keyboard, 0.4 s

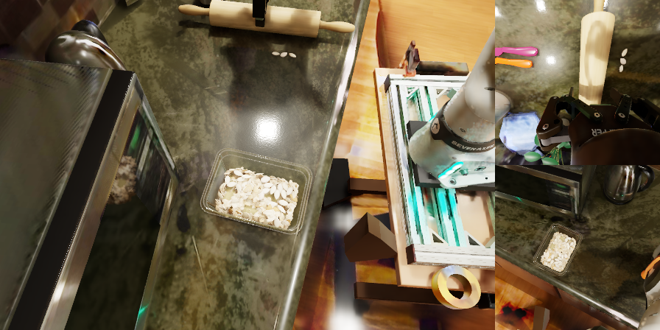R 30 561 698, 0 100 1, -17 1 -99, 87. Camera 606, -1 89 46, 100 1 0

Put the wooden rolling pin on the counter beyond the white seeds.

> r3 x48
